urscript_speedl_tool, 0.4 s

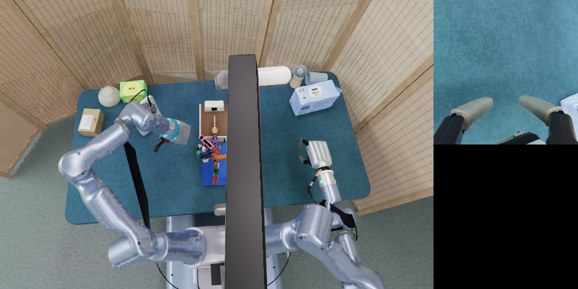R 339 1068 397, -36 87 33, -2 -36 93, 29, tips 3 73 131, 5 125 138, -7 87 84, -25 86 81, -44 91 80. L -202 986 421, -70 70 15, 71 69 9, 29, tips -1 68 136, 1 121 144, 11 83 87, 29 84 82, 48 90 80. Camera 1253, 0 93 37, 100 1 0

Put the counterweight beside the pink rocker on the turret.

speedl(in_tool([0.001, -0.002, 0.002, 0.01, 0.00, 0.00]), a=5) # right
rq_move(180) # right
set_thumb([0.000, 0.000, 0.000]) # right
set_index([0.000, 0.000, 0.000]) # right
set_middle([0.000, 0.000, 0.000]) # right
set_ring([0.000, 0.000, 0.000]) # right
set_little([0.000, 0.000, 0.000]) # right
speedl(in_tool([-0.019, 0.026, -0.038, -0.23, -0.58, -0.31]), a=5) # left
rq_move(255) # left
set_thumb([0.000, 0.000, 0.000]) # left
set_index([0.000, 0.000, 0.000]) # left
set_middle([0.000, 0.000, 0.000]) # left
set_ring([0.000, 0.000, 0.000]) # left
set_little([0.000, 0.000, 0.000]) # left
